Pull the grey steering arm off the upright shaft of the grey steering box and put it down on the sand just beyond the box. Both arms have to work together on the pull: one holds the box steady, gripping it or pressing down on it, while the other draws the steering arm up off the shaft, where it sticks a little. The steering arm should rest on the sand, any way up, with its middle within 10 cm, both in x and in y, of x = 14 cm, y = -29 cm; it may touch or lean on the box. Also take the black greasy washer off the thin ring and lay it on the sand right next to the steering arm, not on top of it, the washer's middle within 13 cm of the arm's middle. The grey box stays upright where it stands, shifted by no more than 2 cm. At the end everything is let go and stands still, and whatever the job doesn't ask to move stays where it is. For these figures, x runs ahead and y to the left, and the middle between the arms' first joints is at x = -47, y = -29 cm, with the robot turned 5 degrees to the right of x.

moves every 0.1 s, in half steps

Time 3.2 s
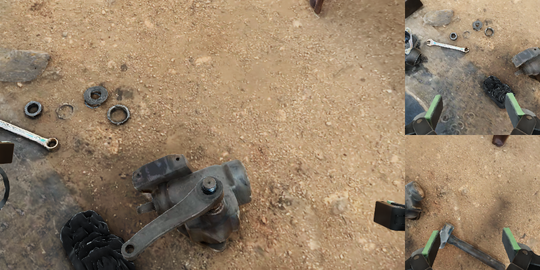C562 R576678316508588547599499486090e539634171 L420678341506588548599501485091e415634191

R486506505496504500500 L508510503496498496495
R471512510492508503500 L519520508493496491495
R446522521484514505500 L533534515486492481487
R426530528479520508500 L548546524482488473491
R436526527479518508500 L546540524484490477494
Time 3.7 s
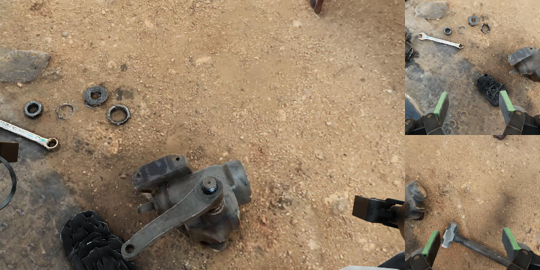C562 R569682318510590542598499480090e538632174 L423683342511590542599494489076e415631194

R432524532477520508500 L553540530484490475488
R429522534475522510500 L557540533482488473488
R425522534475522510500 L559538535482488471491
R417524539473524510494 L559542537481486469488
R413526541471524512494 L562542541479486468488
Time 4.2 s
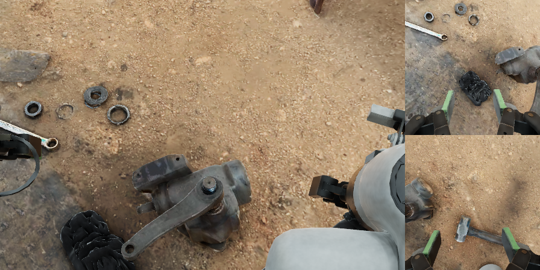C562 R556688322511595529595499468086e537623184 L431693345522592533598478496056e413623204

R417526539473524512495 L559540539479486470491
R415526541471524512500 L560542541479486470488
R413528541471526512500 L560542543479486470488
R415524539471524510500 L558540543479486470492
R413526541471526510500 L558542543479486470488
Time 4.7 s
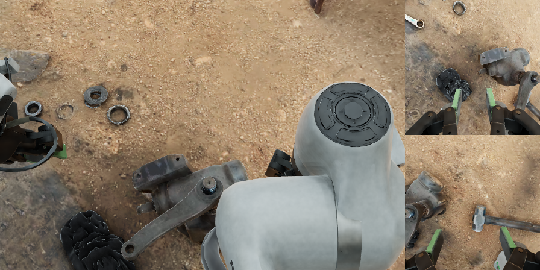C562 R543693327509598515590499456084e537615198 L440701348535591524593463505040e410616216

R411526543471526512500 L560542543477484470488
R417524541471526512500 L558542543480486474488
R417526543471526512494 L558546545480486474485
R415526543471526510494 L560548545480486472488
R417524541471526510500 L558548545482488473491
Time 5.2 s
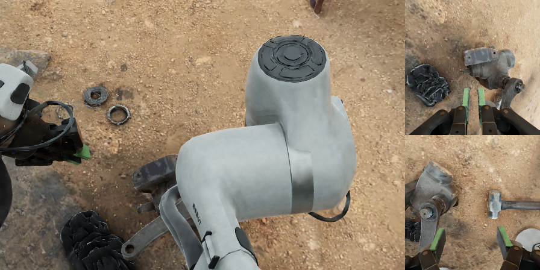C562 R526700333505600499582495443078e538609218 L451712353551585514582447521016e409610234

R415526541471526510500 L558556545484490475490
R413526541471526512500 L560562545484492477490
R415526539471526512500 L560564545486492479491
R416534533473524510500 L560570543489494485495
R418542525475522510500 L560574543493494487495
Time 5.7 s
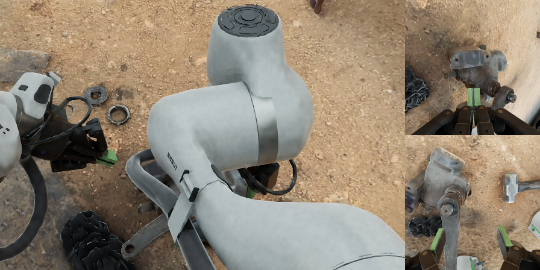C562 R513706338499599486575491434078e540607235 L461722356561578509573439532005e412608251

R425544518477520510500 L553570540495496490500
R434548507481516508500 L549568536498498494500
R444546503484512505500 L543562535
R452542500490510505500 L539554531
R456536502494508504500 L535546529
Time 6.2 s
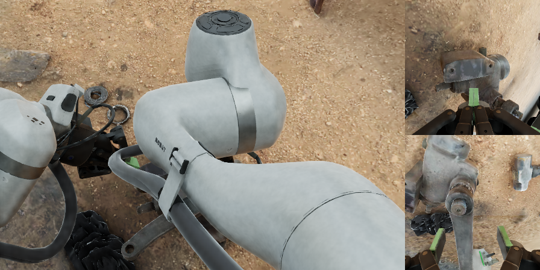C562 R503717339495597476570486430078e542609248 L470735359565576506569437536001e421608266

R468522503496506504500 L526532524
R474518500496506502500 L524524522
R478516500498506502500 L522520520
R480516500 L522518520
R482518497 L522518518
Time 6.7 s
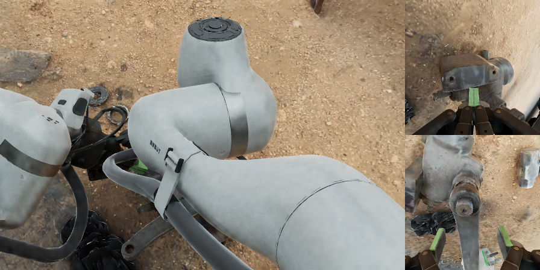C562 R499721338494597475569486429078e542610251 L473740360565576506569438536001e425609272

R484518495 L519518516
R485518493 L519516516
R485518493 L519516516
R488514495 L517512517
R488510497 L515508517
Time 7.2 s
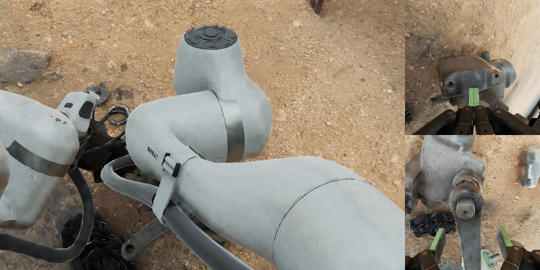C562 R498724337494596474569486429078e542610252 L475743361565576506569438536001e427610274

R490506499 L511504515
R492504499 L509500515
R492502501 L509498513
R492502501 L509498513
R492502501 L509498513
R492502501 L509498513
R492502499 L509498513
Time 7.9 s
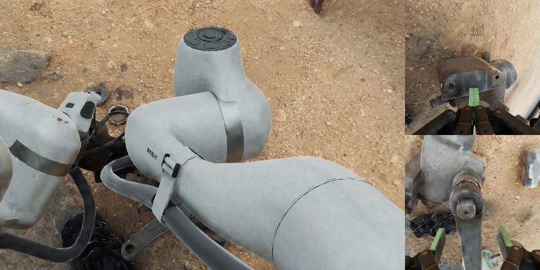C562 R498724337494597475568486429078e542610252 L475744361565576506569438536001e428611275

R492502499 L509498513
R494502499 L509500511
R494500499 L507500507
R496500498 L502502504
R496500498
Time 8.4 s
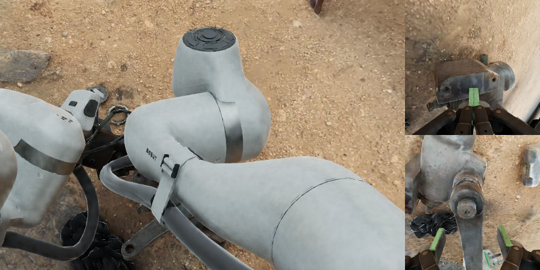C562 R498724337494597475568486428078e542610253 L476744362565576508569437535001e429611275

R496500498
R496500498
R496500498
hold
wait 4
R500508500500500500494 L500504502
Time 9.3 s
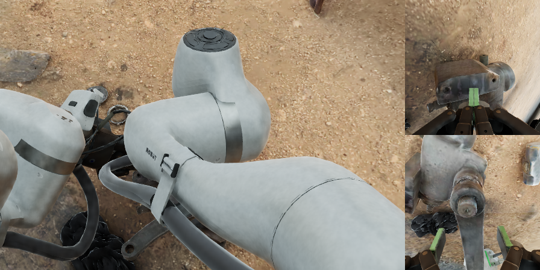C562 R497724337493596475568486428077e542610253 L476744362565576508569437535001e429611275

R500514498500500500494 L500510502
R500520498500500500493 L500514502
R500524498 L502518504
R500524498500498500495 L502518504
R500524498 L502518504
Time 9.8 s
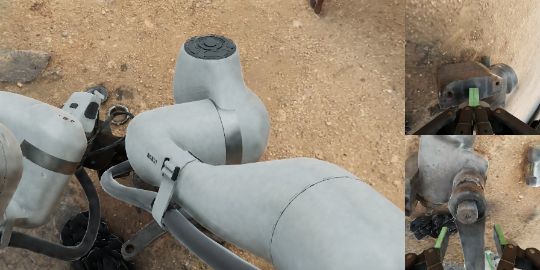C562 R497728336492596475567486427068e542610254 L476746363565576508569437535001e430611277

R500524498 L502518504
R500524498 L502518504
R502524498 L502518504
R500500500500500500500 L500500500
R500500500
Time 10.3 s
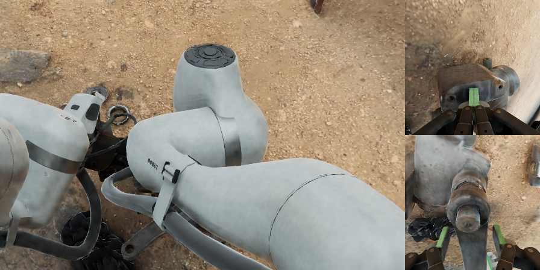C562 R496731336492596474568486428066e543611255 L476748363565576509569437535001e431612279

R500496502
R500496502
R500498502500500500493 L500502498
R500502502500500500493 L500504498
R500504502500498500495 L500506500
R502508500 L502508500
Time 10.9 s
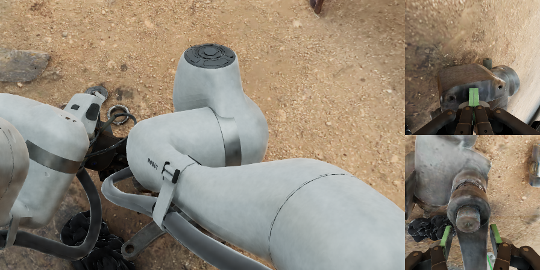C562 R496731336492596475567486427059e543611255 L476748363565576509569437535001e431612279

R502510500 L502512500
R502512500 L502514500
R502512502 L502516500
R502512502 L502518500
R504512502 L502524500
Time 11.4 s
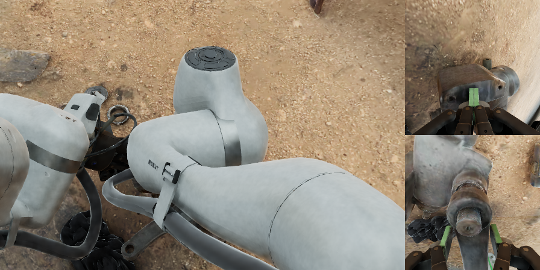C562 R496733336492596474567487427059e543611256 L476748364565576509569437535001e431612279

R504510502 L502528498
R504510502 L502534498
R504508502 L502540498
R504508502502496498500 L502544496
R500500500500500500500 L500500500500500500500
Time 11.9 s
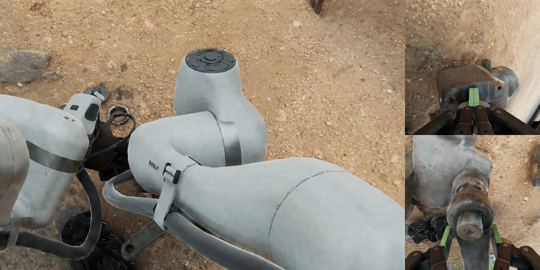C562 R496734336491596474567487427059e543611256 L476748364565575510569436534001e431612279

hold
L500490500
L500490500
L500490498
L500492496
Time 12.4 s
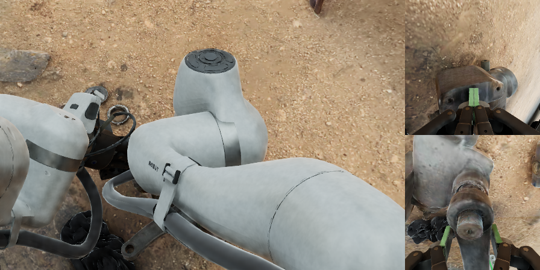C562 R496734336491596474567487427059e543611256 L476747365565575510568436534001e431612279

L500494494
L500494494
R502502500 L498496494
R504504500 L498500494
R504504500500498498500 L498502494
R506506500 L498504494
R506506500 L498506496
R506508500 L498508496
R506508500 L500508496
R506508500 L500510496
R506508501 L500510496
R506508501 L500510496
R506506501 L500510496
R506506501 L500510496
R504504502 L500510496
R504504502 L500510496
R504504502 L500510496
R504504502 L500510496
R504504502 L500510496
R506504501 L500510496
R506504503 L500510496
R504504504 L500510496
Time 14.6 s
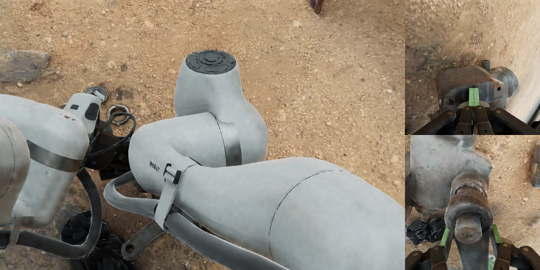C562 R496734335492596474567486427059e543611257 L476748364565575510569436534001e431612279

R504502502 L500510496
R502502502 L500510496
R502502502 L500510496
R502502504 L500510496
R502502504 L500510496
R502502504 L500510496
R502502504 L500510496
R502502504 L500510496
L500510496
L500510496
L500510496
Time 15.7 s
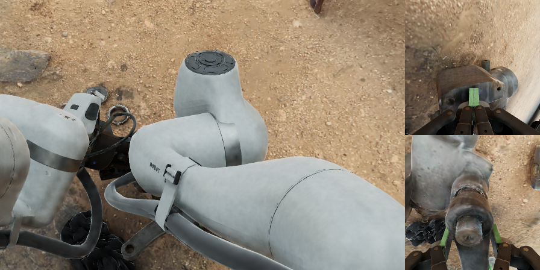C562 R497735336492596474568486428059e543611257 L476748364565575510569436534001e431612279

L500510496
L500510496
R500498500500498498460 L500510496
R500498500500498498460 L500510496
R500498500500500500460 L500510496
R498498500500500500460 L500510496
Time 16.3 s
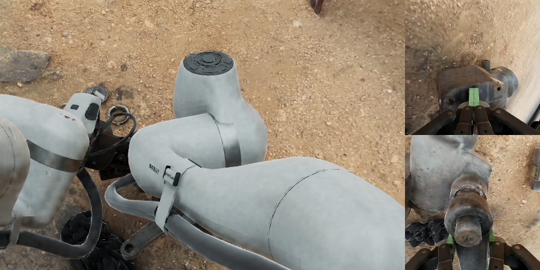C562 R497735335493596474568486428045e543611257 L476748364565575510569436534001e431612279

R498498502500500500460 L500510496
R498498502500500500460 L500510496
R498498502500500500460 L500510496
L500510496
L500510496
L500510496
L500510496
R498488504504500498490 L500512496
R497478506506500496490 L500516494
R497470508507500493490 L500518494
